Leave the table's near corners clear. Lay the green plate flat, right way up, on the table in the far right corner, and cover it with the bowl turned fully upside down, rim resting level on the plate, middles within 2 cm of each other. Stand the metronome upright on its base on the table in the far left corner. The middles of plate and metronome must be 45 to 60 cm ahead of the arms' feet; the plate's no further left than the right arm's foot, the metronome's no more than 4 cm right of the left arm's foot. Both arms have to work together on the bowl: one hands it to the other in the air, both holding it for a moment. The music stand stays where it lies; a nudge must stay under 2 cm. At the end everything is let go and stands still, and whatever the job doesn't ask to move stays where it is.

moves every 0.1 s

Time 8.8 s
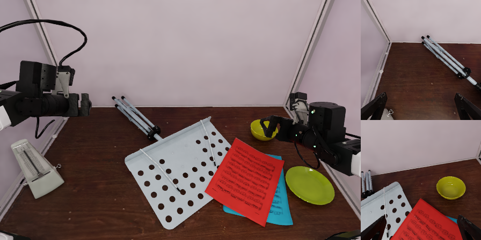C540 R577613382477539589595529512095 L415600392500557582600500500095

R506505507497498499495 L496501492499496500500
R511511515493496498495 L491503483498492499500
R519517524489493496488 L485504472497487499500
R521514531488490495490 L481502463497483498500
R517505530490488496494 L480499464498482498500
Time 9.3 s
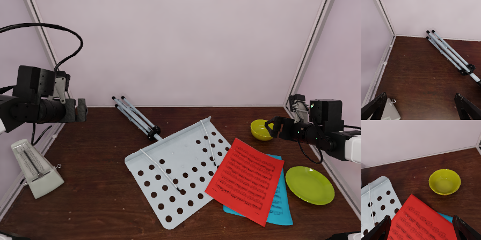C540 R584622389476552582595529510082 L412602385494560580600499508095

R515506529490486495490 L477501463497480499500
R514509528489485495494 L475505462496478499500
R515511527488486495493 L476507463495479499500
R517514527487486495489 L474508461495478499500
R518515526487486495494 L473507460496477500500
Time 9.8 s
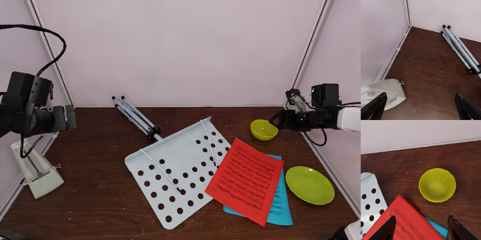C540 R592628401469566568595527517068 L406603372480564574596498528095

R518515524487486495494 L473508461496478500500
R519517523486486495489 L471510463495477500500
R520518522485486495494 L467512465495477500500
R519516521485486496493 L468513468495478501500
R518516517486487496489 L467515473496480501500
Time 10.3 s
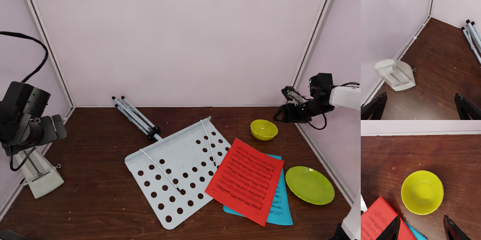C540 R601636414466578552594525525055 L398607361467569564588498548095

R514514510486489497488 L468513479497481501500
R511511505488490498494 L470511484497483502500
R509508503489492499500 L475508488498486502500
R509506502491493499500 L479506490498489502500
R506503499493495500500 L483505491499491502500
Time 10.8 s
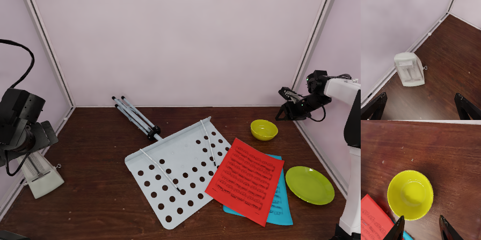C540 R606641420464585539592525530047 L390611357458571556579498561095

R506502498494495500500 L485504492499492502500
R505501498495496500500 L487503493499493502500
R506500502496496499500 L486502493499493503500
R507502502495497499500 L486503493499493503500
R507502502495497499500 L486504493499493503500
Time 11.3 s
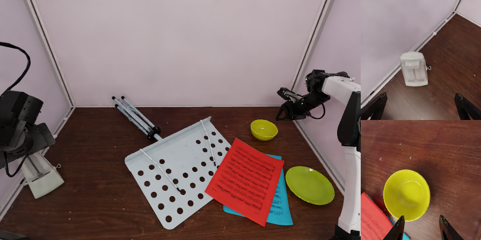C540 R607642421463587534591526532047 L388613356456572553576499565095

R507502500495498499500 L487503493499494502500
R507501497496498500500 L489500495500495502500
R506499495497499500500 L491498496500496502500
R505498495 L494498496500497502500
R504497497 L494498497500497502500
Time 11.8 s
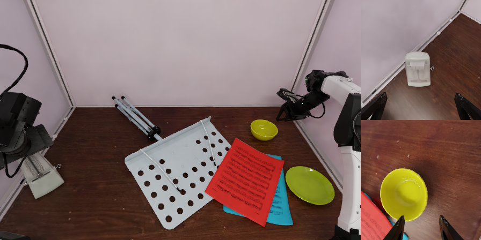C540 R608644422463588531591527532047 L386614355454573551574500567095

R503496497 L495498497500497502500
R503496497 L495498497500497502500
R503496498 L495498497500498502500
R502496500 L496498498
R501498500 L497498499
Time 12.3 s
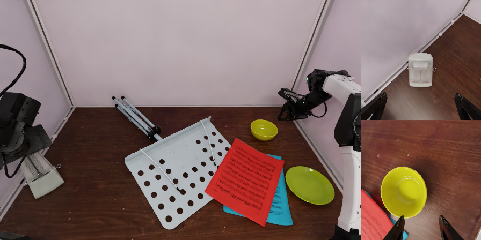C540 R609642421463588530591527533047 L385614355452572550573501568095

hold
hold
hold
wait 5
R497511504 L495506506
R494520508 L490513512
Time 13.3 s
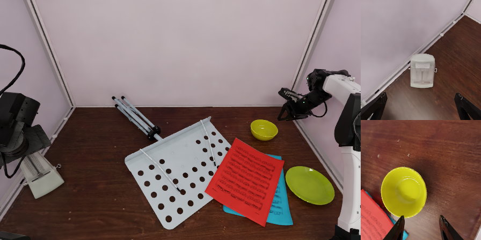C540 R609643421463588530591527533047 L383614354451572549572501570095

R491532513 L484522520501500500500
R488540516 L483530528
R489533513 L490524528501504499500
R486528512 L493521528502506498500
R485522511 L496518527503507498500
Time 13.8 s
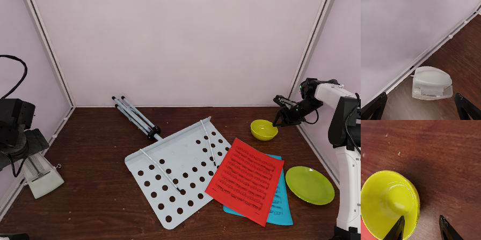C540 R608654425462588529590528533047 L375623360448572546569504572095

R486520511 L496516524504506498500
R487522509 L496516522503505498500
R490518506 L501511518502505498500
R493512504 L503507513502505498500
R494507502 L505504510502505499500
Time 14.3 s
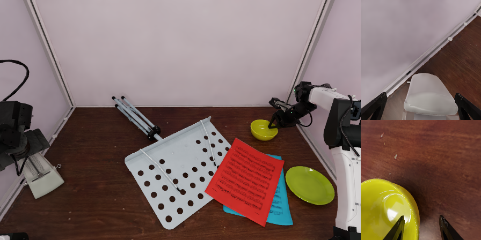C540 R605659427462588530590528533047 L373626364449571548570502572095

R495504502 L505504508501504499500
R494504501500500499494 L505505506501504498494
R494504501499500499494 L505505505500504498494
R495504500499500499488 L505505504500503498488
R496503500499500499488 L503503503500502499488
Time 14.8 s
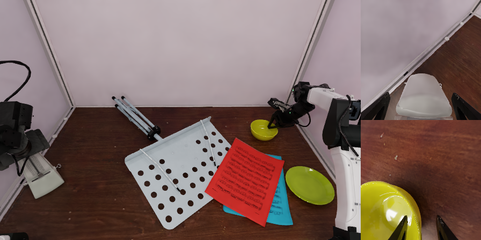C540 R604660428463588530590527533035 L374627365451571550571501570083

R499501500500500500488 L502502502500501499488
R501501500500500500488 L501501501500501500488
R501501500500500500488 L501500500500500500488
R501501499500500500488 L500500500500500500488
R501501499500500500489 L500500499500500500488
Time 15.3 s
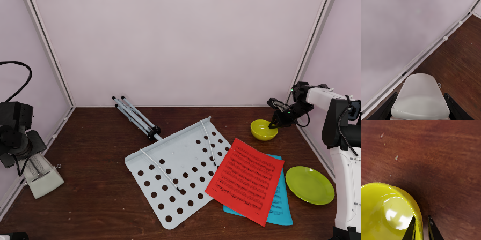C540 R604660428463588530591527533014 L374627366452571550572500569061

R501500499500500500491 L500500499500500500488
R501499500500500500494 L500500499500500500488
R501498500500500500495 L500500500500500500488
R501498500500500500495 L500500500500500500494
R501498500500500500495 L500500500500500500494
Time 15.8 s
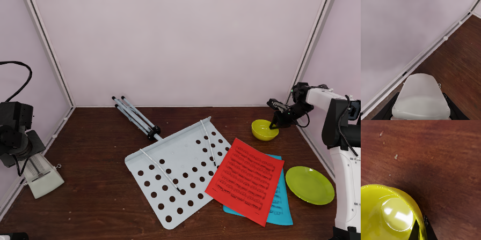C540 R604660428463588530591527533006 L374627366451571550572500569057

R501486499500500500504 L498492502500500500494
R500475498 L496483505500500500504
R500464496 L492479510
R500456498 L490476513
R500455498 L489474515
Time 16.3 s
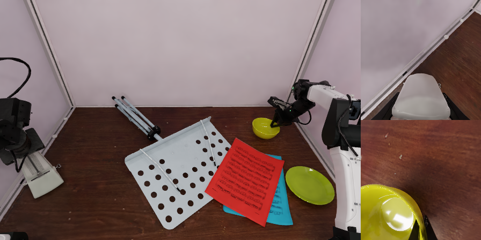C540 R604656427463589528590528532006 L373627367453574548573501569057

R499456497 L489473514503500502500
R499459497 L489472515505499503500
R499465497 L490472513506499503500
R499465498503500500500 L490471515507499504500
R499467499504500500500 L490470515508499504500
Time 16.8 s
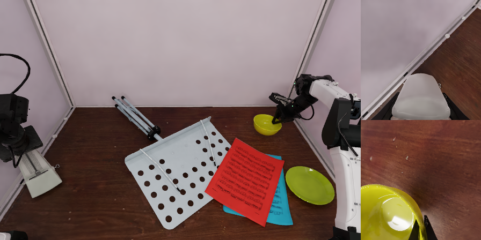C540 R603651426463589526590529532006 L372626368454577545573503568057

R499465500504500500500 L489469517508499504500
R499463501505500499500 L488468518509498504500
R500461502506500499500 L488467519509498504500
R500464500505500500500 L489466519510498504500
R500467500505500500500 L490467517510499503500
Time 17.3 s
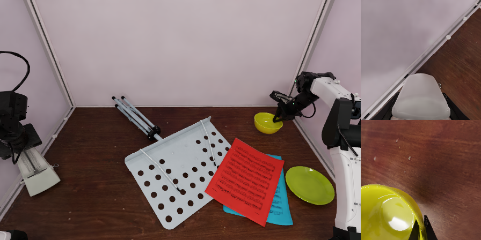C540 R603648425463589525590529532006 L370626370454577544573504568057

R499468501505500500500 L491467516510499503500
R499470502505499500500 L492468515510499503500
R499470502505499500500 L493469514510499504500
R499472503506500500500 L493469514510498504500
R499478501504500500500 L493469514510498504500
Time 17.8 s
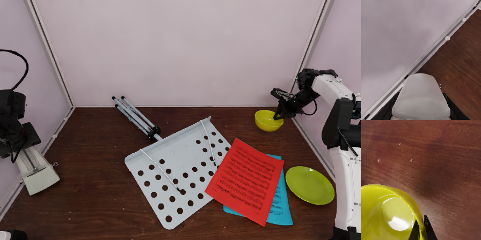C540 R603645426463589527591528532006 L370624371455577545573503568057

R499481500504500500500 L493471513510498504500
R499482500503500500500 L494478510508498503500
R499484501503500500500 L495487505505498503500
R499490500 L496492502503498503500
R499496501 L496494501502499502500
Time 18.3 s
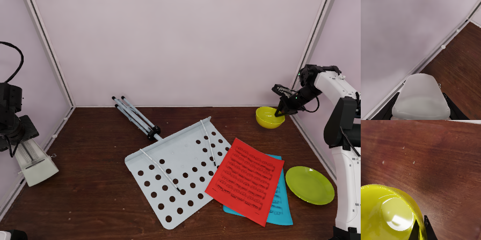C540 R603640425463588529591527533006 L368619373452573549573501569057

L498495501
L499496501
L500496501
L500497501
R500502500 L500498500
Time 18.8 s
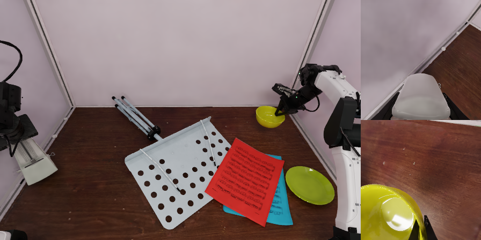C540 R603640426463588530591527533006 L368618374452572550572501569057

R500503500
R500503500
R499503500
R500503500
R500503500
R500503500
R500503500
R500503500
R500503500
R496492496502499498500 L506501512500502500500
R493482493503497497500 L511501524500504500500
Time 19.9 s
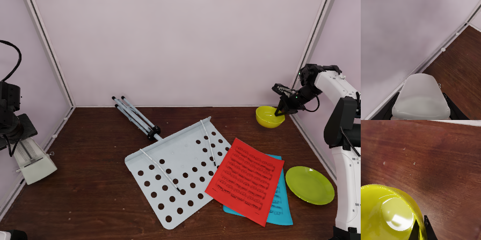C540 R603640425463588529591527533006 L368618374452572550572501569057

R489469488505496495500 L515500535500506500500
R487453488509495492500 L518502542500507500500
R484450485509494491500 L518503541500507500500
R480453484510494490500 L517503539500507500500
R479461482508494490500 L517502538500507500500
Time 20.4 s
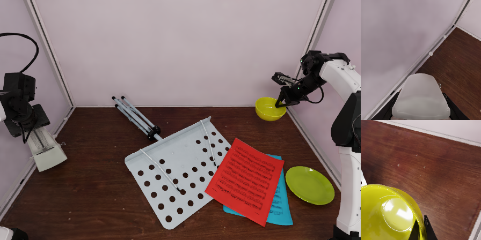C540 R597624420466587536590519539006 L373617388455571554577501563057

R479469480506494489500 L518502538499507500500
R476472482507495489500 L519503539499508499500
R473475481508495489500 L520504539499508499500
R471477480508495489500 L520505538499508499500
R469477482509496489500 L522506537499509499500
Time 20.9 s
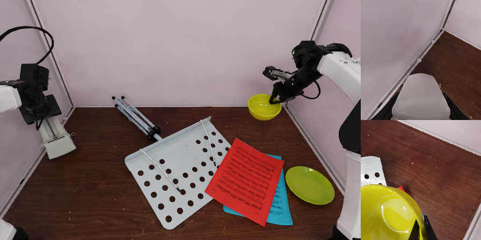C540 R584613411471587539587508548006 L378616402458571557581501558057

R469479485509497490500 L523505538499509499500
R469483485509498490500 L523505538499510498500
R481490491506500492500 L519505528499508498500
R482490492507501493500 L519506526498508498500
R480489491507501492500 L520507527498508499500
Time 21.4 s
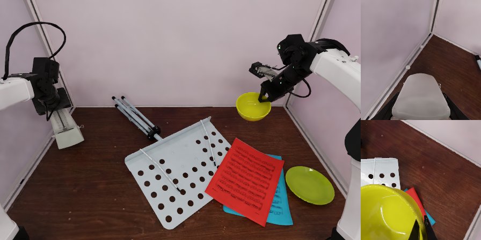C540 R572607405474586543584498554006 L382616414462570561585501552057

R473488487508500492500 L523506534498509499500
R478488490507500493500 L521508525497508498500
R477486490508500493500 L519513519497507498500
R479487491508502493500 L517516514496507498500
R474487488508501492500 L517517516496506499500
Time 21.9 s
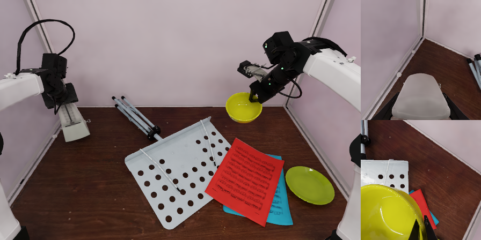C540 R561603399477585547582491557006 L385616422465570563588501548057

R480490491507501493500 L516515513497506498500
R479488490507501493500 L515517508497505498500
R481486491508502492500 L513517503498504498500
R479485490508502492500 L511518502498503498500
R478483489509501493500 L510522502498503498500
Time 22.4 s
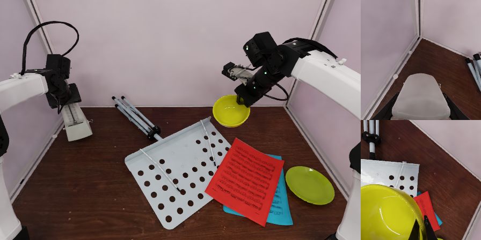C540 R549600393480584550578483560006 L387618425467570563589501546057

R481480491509502494500 L510527501497503498500
R494483498508504495500 L510531500497503498500
R501485502507505496500 L510533499496503498500
R506489505505505497500 L510529499496503498500
R507492505504504497500 L510523500497503498500
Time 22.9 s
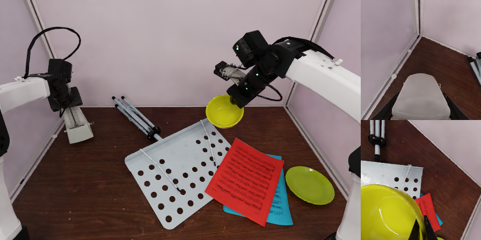C540 R543597390482583553576478561006 L387622426467570563589501546057

R506491505504503498500 L510519500497503498500
R505492506504503498500 L510518500497503498500
R504493505504503498500 L510519499497503498529
R503496504503502499500 L510519499497503498529
R502499502 L510520496495503498522
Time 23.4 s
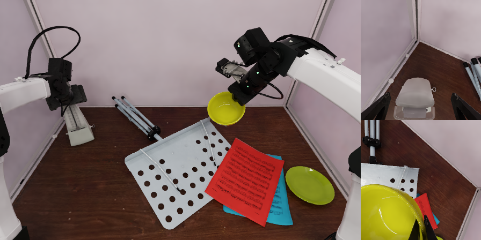C540 R544595391485581556578475558006 L388620429467566568589498545085

L508526490491503499500
L505526488490502499500
L502522490491501499500
L501517492493501500500
L500512494495500500500
